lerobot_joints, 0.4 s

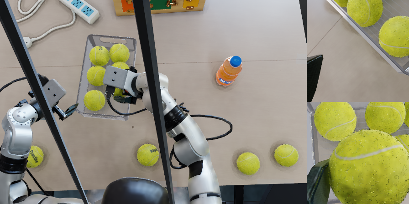R joints -85 -2 36 42 2 46 59, 345 118 112, 12 63 -77, 99 -10 8, 62. L joints -11 69 17 -15 -25 52 -53, 300 262 119, 64 -32 -70, -60 -77 -19, 81. Camera 98 -16 932, 25 3 -97, 13 -99 0
{"right_j1.pos": -85.4, "right_j2.pos": -2.1, "right_j3.pos": 35.6, "right_j4.pos": 42.0, "right_j5.pos": 1.9, "right_j6.pos": 45.7, "right_j7.pos": 59.3, "right_grip.pos": 76, "left_j1.pos": -11.5, "left_j2.pos": 69.5, "left_j3.pos": 17.4, "left_j4.pos": -15.2, "left_j5.pos": -24.9, "left_j6.pos": 52.1, "left_j7.pos": -52.8, "left_grip.pos": 99}

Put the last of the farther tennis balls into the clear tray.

{"right_j1.pos": -84.7, "right_j2.pos": 5.1, "right_j3.pos": 38.7, "right_j4.pos": 57.0, "right_j5.pos": 0.3, "right_j6.pos": 33.4, "right_j7.pos": 57.4, "right_grip.pos": 53, "left_j1.pos": 12.7, "left_j2.pos": 61.9, "left_j3.pos": 43.3, "left_j4.pos": -21.9, "left_j5.pos": -25.0, "left_j6.pos": 50.3, "left_j7.pos": -58.5, "left_grip.pos": 100}
